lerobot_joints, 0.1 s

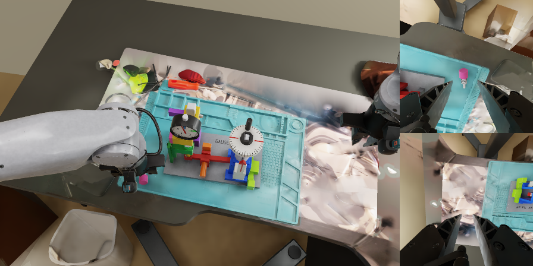R joints 34 -47 -52 -91 -12 -50 45, 442 -257 176, 2 -1 -100, 0 100 -1, 21. L joints -3 -27 30 -116 27 -17 -61, 345 234 58, 11 2 -99, -23 97 0, 49. Camera 83 40 790, 47 7 -88, 16 -99 0
{"right_j1.pos": 33.5, "right_j2.pos": -47.1, "right_j3.pos": -52.4, "right_j4.pos": -90.9, "right_j5.pos": -11.5, "right_j6.pos": -50.3, "right_j7.pos": 45.5, "right_grip.pos": 26, "left_j1.pos": -2.8, "left_j2.pos": -27.0, "left_j3.pos": 30.1, "left_j4.pos": -115.5, "left_j5.pos": 26.9, "left_j6.pos": -17.0, "left_j7.pos": -60.7, "left_grip.pos": 59}

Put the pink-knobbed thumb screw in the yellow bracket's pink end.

{"right_j1.pos": 33.2, "right_j2.pos": -46.1, "right_j3.pos": -52.6, "right_j4.pos": -90.5, "right_j5.pos": -12.6, "right_j6.pos": -51.1, "right_j7.pos": 44.9, "right_grip.pos": 27, "left_j1.pos": -2.5, "left_j2.pos": -27.8, "left_j3.pos": 29.9, "left_j4.pos": -114.7, "left_j5.pos": 25.6, "left_j6.pos": -16.9, "left_j7.pos": -60.8, "left_grip.pos": 58}
